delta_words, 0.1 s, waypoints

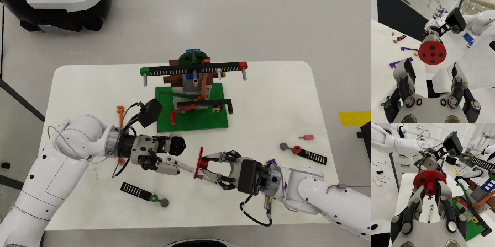R 46 638 166, -97 -6 22, 23 -17 96, 24. L -13 632 179, 97 6 -22, -14 -58 -80, 89. Camera 897, 0 92 39, 100 0 0

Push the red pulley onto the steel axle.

R left 1 down 1 near 1 tipaway 0 close 24 L left 2 down 1 away 1 tipaway 0 open 1
